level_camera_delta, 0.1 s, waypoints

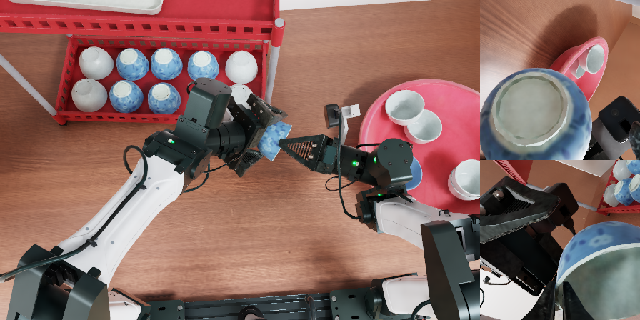R 89 687 268, -95 -1 30, 8 95 31, 4. L 57 697 292, 73 60 32, 39 -76 52, 96. Camera 899, 0 95 33, 100 0 0

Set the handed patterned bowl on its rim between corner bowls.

R500503498500499500496 L500515502496498502501
